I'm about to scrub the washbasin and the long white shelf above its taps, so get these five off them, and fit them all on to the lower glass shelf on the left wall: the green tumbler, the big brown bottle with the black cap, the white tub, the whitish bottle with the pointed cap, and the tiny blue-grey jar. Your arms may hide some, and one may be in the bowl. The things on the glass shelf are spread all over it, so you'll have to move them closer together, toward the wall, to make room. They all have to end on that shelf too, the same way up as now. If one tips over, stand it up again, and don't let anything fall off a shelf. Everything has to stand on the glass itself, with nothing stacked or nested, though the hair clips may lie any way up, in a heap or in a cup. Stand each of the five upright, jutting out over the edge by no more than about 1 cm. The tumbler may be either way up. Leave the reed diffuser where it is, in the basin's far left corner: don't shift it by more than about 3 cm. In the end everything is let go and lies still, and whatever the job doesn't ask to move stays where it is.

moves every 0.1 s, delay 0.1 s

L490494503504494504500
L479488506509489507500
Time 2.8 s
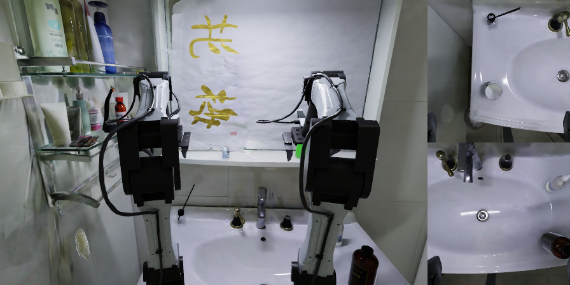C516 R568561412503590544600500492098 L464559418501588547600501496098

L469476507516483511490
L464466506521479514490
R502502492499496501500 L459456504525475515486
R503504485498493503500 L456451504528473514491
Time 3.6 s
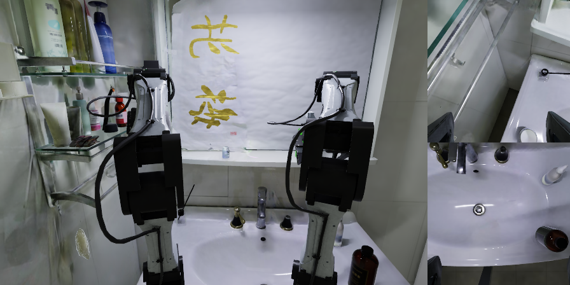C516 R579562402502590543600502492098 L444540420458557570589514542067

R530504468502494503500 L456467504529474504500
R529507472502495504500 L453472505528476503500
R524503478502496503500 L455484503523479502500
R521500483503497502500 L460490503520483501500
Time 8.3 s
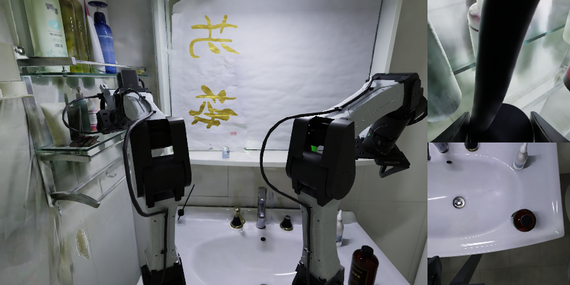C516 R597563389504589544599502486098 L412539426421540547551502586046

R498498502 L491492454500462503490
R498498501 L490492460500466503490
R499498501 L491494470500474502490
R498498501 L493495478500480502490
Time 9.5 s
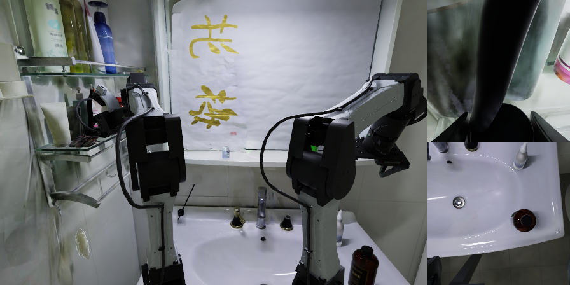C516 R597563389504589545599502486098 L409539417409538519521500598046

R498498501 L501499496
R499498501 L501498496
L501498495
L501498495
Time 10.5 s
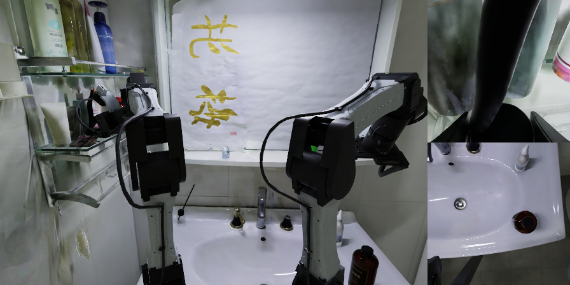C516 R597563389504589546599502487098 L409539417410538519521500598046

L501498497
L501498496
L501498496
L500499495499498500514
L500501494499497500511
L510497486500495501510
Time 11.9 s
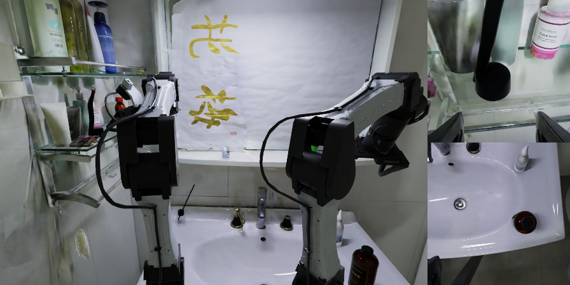C516 R597563389504589546599502487098 L428533419407529522523497597056

L508480566504500520500
L507487561502498518500
L507494556501497515500
L506499545500497511500
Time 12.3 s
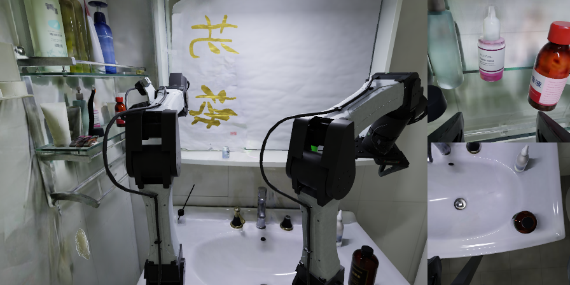C516 R597563389504589546599502487098 L430529439404512525525498597056

L506502537499497509500
L505506526498498506500
L504509519497499504500
L502506512497500502500
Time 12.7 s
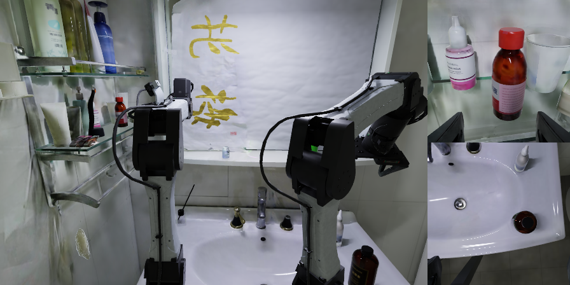C516 R597563389504589546599502487098 L431530448403505524524499597056

L500504507497501500500
L500504505497501500500
L500505505497501500500
L501504506
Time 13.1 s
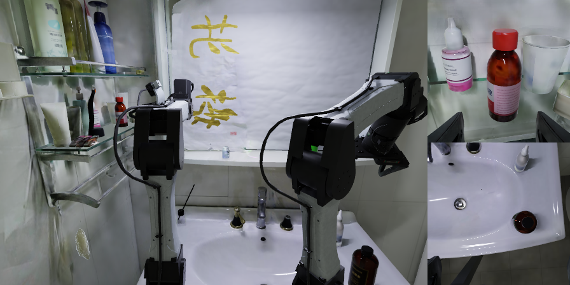C516 R597563389504589546599502487098 L431530449403505524524500597056

L501504506
L501505506
L500505505
L500504505
L500504506
L501504506
L501504506
L501505506
L500504505
L500504505
L491507512498503500500
L483509519498504500500
L471505521499504500500
L463502521499504501500
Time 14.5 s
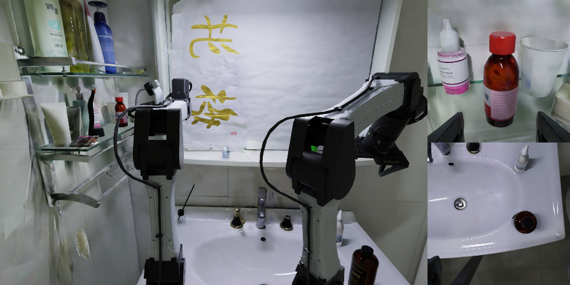C516 R597563389504589546599502487098 L427530451403505525525499597056

L464501519499503501500
L468498516500503501500
L477498513500502501500
L482500511
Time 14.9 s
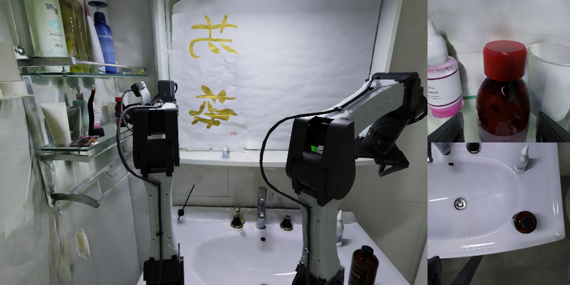C516 R597563389504589546599502487098 L415530453403505525524499597056

L489502510499501500460
L494502509499501500460
L497502508499501500462
L498502506499501500462
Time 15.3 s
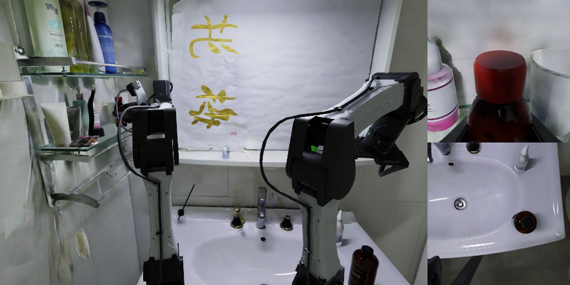C516 R597563389504589546599502487098 L414530454403505525525499597038

L498502505499501500462
L493501508497504500490
L488500512494506500490
L473496514497507501490
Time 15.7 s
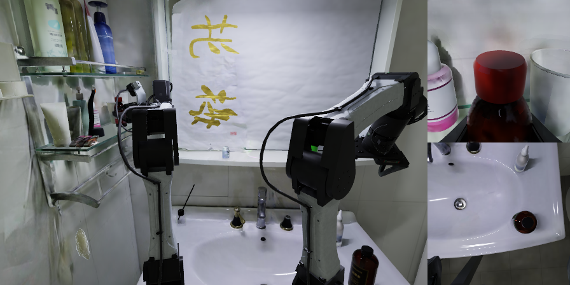C516 R597563389504589546599502487098 L413530455404505526526500596038

L462492516500507502490
L458495514501505502490
L460495513502504502490
L474504511501503501490
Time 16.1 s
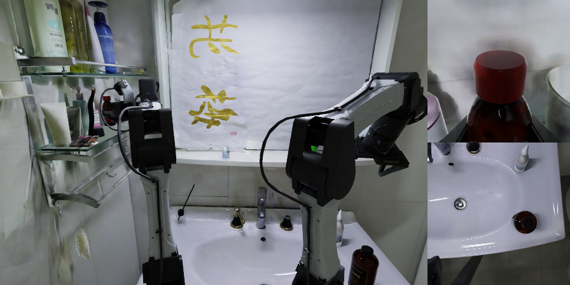C516 R597563389504589546599502487098 L400529456404506527527501596038

L485512509499503500490
L494510508
L497510508
L499507506
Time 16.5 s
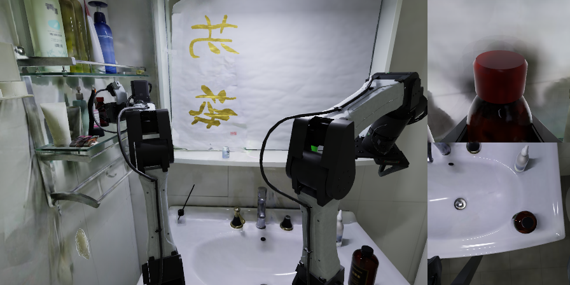C516 R597563389504589546599502487098 L397530457404506528528500596038

L501504503499501500490
L501504503
L501504503
L501504503
L501504503
L501504503
L500504502
L500504502
L500504502
L500504502
L500504502
L500504502
L500504502
L499504501
L500500500500500500514
L501495498502500500514
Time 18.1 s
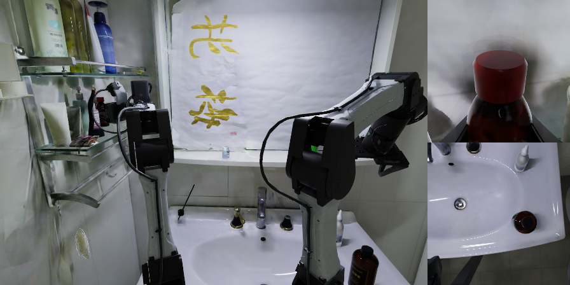C516 R597563389504589546599502487098 L397530457404505528528500596038

L502495499502500500513
L501495498
L501495498
L501495498
L501495498
L501496498
L501496498
L501496499
L511496493502498499500
L520496488503496499500
L532496483502496499500
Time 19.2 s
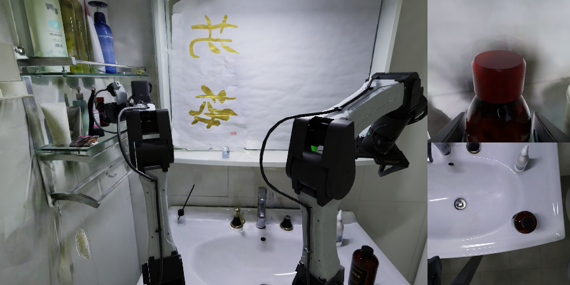C516 R597563389504589546599502487098 L400531457404506528528500596051

L539494477502495499500
L547492471502495500500
L552492468502494500500
L556496471501496500500
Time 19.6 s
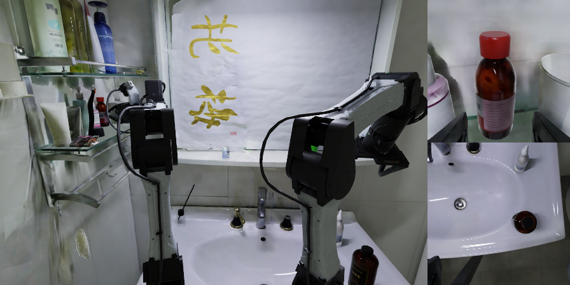C516 R597563389504589546599502487098 L413529452404506528528500596051

L555498476500498499500
L546505491497508497500
L537511504495517495500
L523517514492525493508
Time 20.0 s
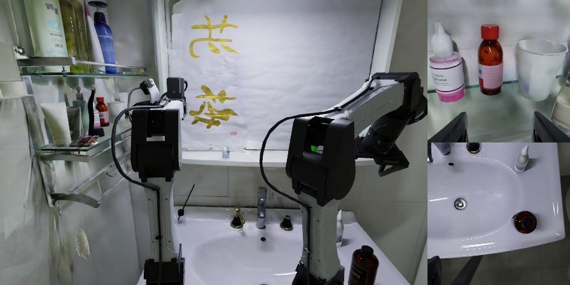C516 R597563389504589546599502487098 L431530451408508538538500592052

L515520522491531491508
L513519525489535490509
L512519525489537490505
L511510521491534491507
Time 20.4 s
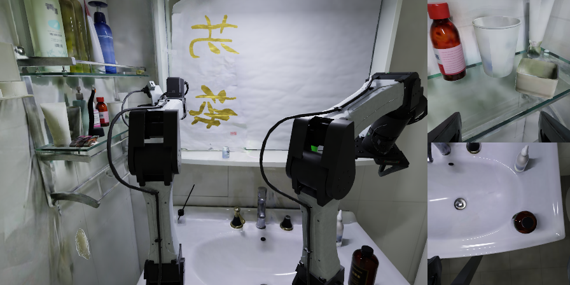C516 R597563389504589546599502487098 L433535457425521563565502576063

L512501519495532492500
L510500517496527493500
L506499515497522495500
L502496509499514497500
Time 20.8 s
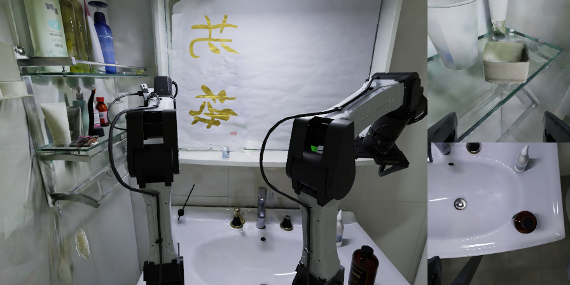C516 R597563389504589546599502487098 L434537462444530577581500559066

L499496506499508499500
L500499503499504500500
L500500502
hold
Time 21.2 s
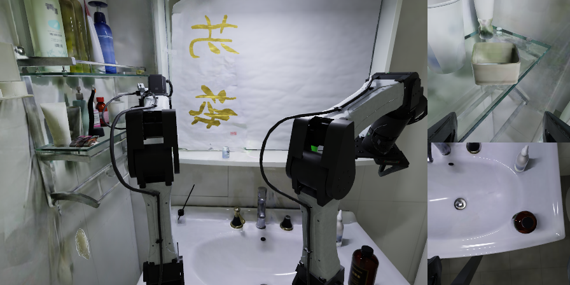C516 R597563389504589546599502487098 L434538463448531579583499555066

hold
hold
hold
L493496509
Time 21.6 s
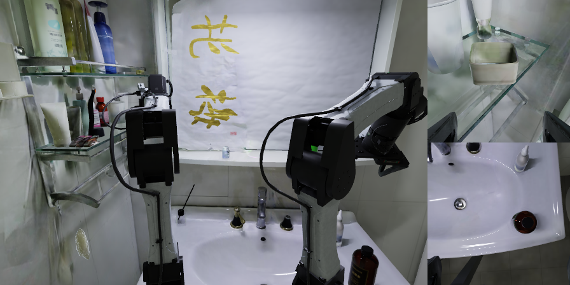C516 R597563389504589546599502487098 L434538463448531580584500555066

L487492517501501501500
L479493528500501501500
L476495532
L477496531
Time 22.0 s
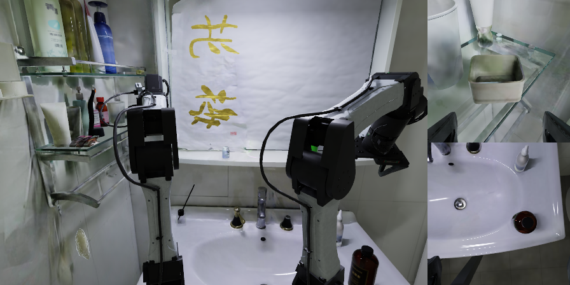C516 R597563389504589546599502487098 L427537471447531579583500555066

L480497528
L486496521500500500500
L490494515
L495495508501500500460
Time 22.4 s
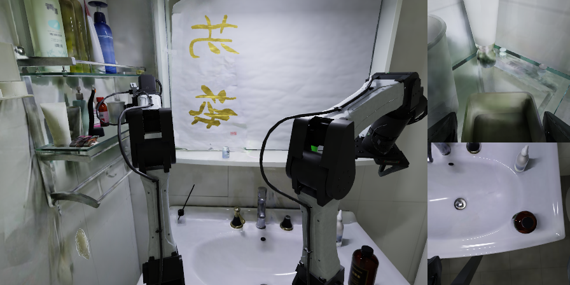C516 R597563389504589546599502487098 L422537478447531579583500555058

L497496503500500500460
L498497501500500500460
L499497501500500500460
L499497501500500500460
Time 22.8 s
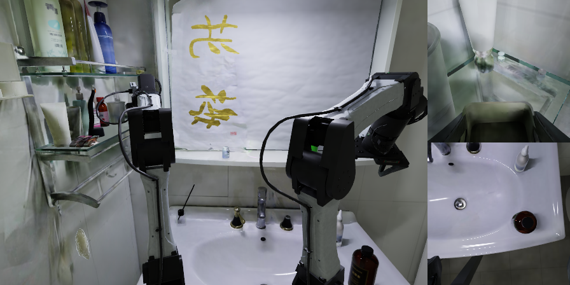C516 R597563389504589546599502487098 L422537479448531579584500555050

L499496503499501500490
L500495505498501500490
L497495517498503500490
L496497528499504500490
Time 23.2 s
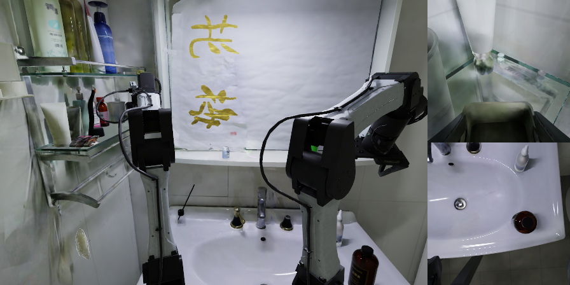C516 R597563389504589546599502487098 L422536480448532579584501554050

L494501534499505499490
L494505533498505499490
L495504525498503499490
L496499518500502500490
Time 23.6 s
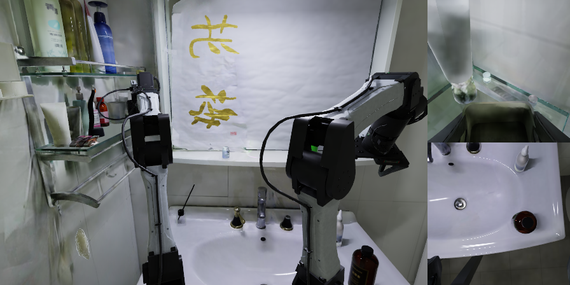C516 R597563389504589546599502487098 L419536492452532582586501551050

L498492512503502501490
L497487511506501502490
L498492506505501502490
L499496502503500501490
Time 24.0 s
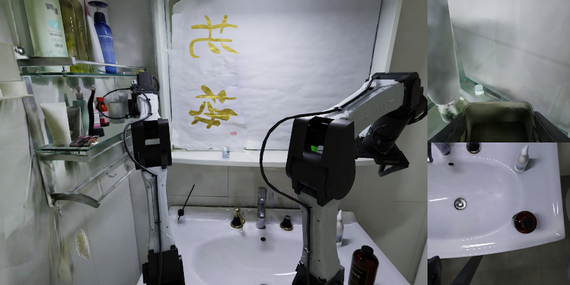C516 R597563389504589546599502487098 L419535495453530583587500549050

L499498500
L500493498
L500495497501499500490
L501502497499499500490
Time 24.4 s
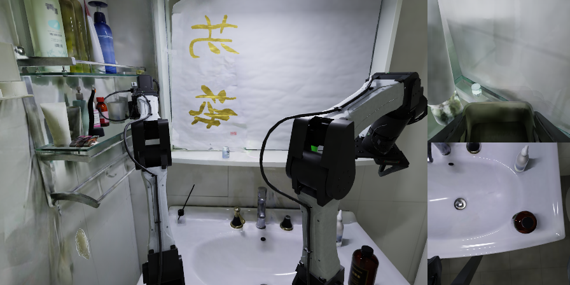C516 R597563389504589546599502487098 L419537496453530583587500549050

L501502497
L501502498
L502502497
L502502497
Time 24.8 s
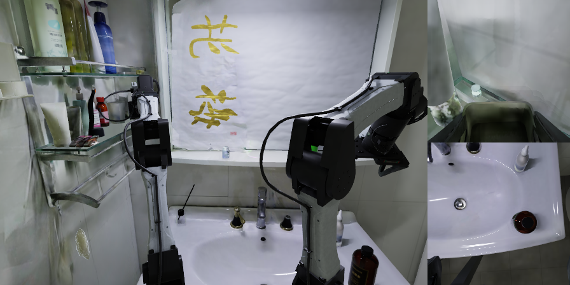C516 R597563389504589546599502487098 L419537496453530583587500549050

L502502497
L502502497
L502502497
L502502497
L501502497
L501502497
L500502497
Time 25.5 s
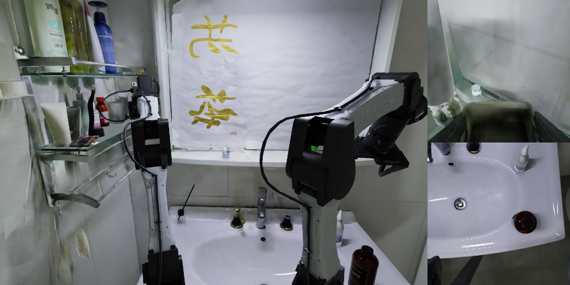C516 R597563389504589546599502487098 L419537496453529583587500549050

L500502497
L500502497
L500496497500499500514
L501491498502499500514
L504486495504499501513
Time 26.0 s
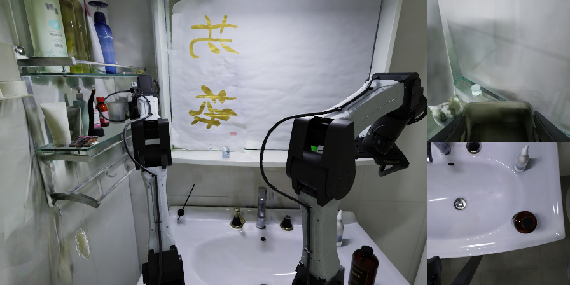C516 R597563389504589546599502487098 L419538496453531583587501549062

L507479493507499502500
L511477483509498501500
L516469475511497501500
L525467461511498500500
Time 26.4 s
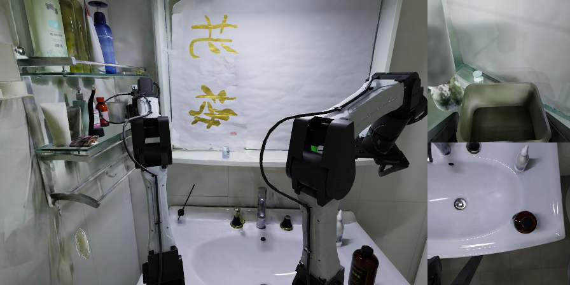C516 R597563389504589546599502487098 L422540490452532581586502550062

L529470453510498500500
L529476442506496501500
L527480437503495501500
L527478430503491502512
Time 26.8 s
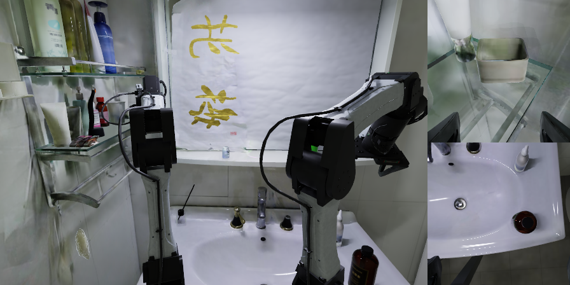C516 R597563389504589546599502487098 L431537471450533580586503552065

L527479424503487503512
L530493428506483501518
L530507435510480499512
L528533448509479496516
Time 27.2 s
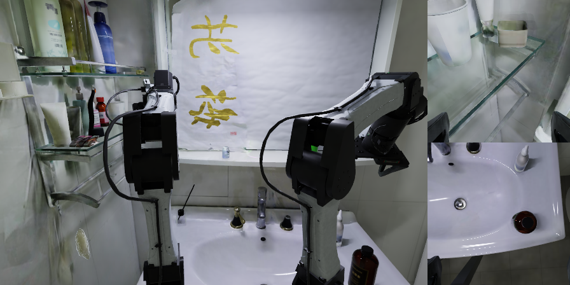C516 R597563389504589546599502487098 L444538448442530576580504560087

L525549459508479495510
L522558467508479494506
L521560470509480494500
L520562473510481495500
